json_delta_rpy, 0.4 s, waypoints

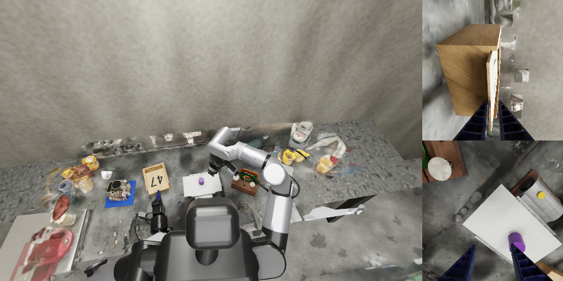R 426 -58 207, 0 0 -100, -79 62 0, 45. L 392 275 71, 97 20 -9, 9 3 100, 16. Camera -106 -21 1155, 62 -2 -78, -5 -100 -1

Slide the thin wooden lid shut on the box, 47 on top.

{"right": {"position": {"x": 0.2, "y": -0.2, "z": -0.1}, "rotation": {"roll": 0.0, "pitch": 0.1, "yaw": 0.1}, "grip": 0.45}, "left": {"position": {"x": -7.7, "y": -3.1, "z": -0.6}, "rotation": {"roll": 0.1, "pitch": 0.1, "yaw": 0.0}, "grip": 0.16}}
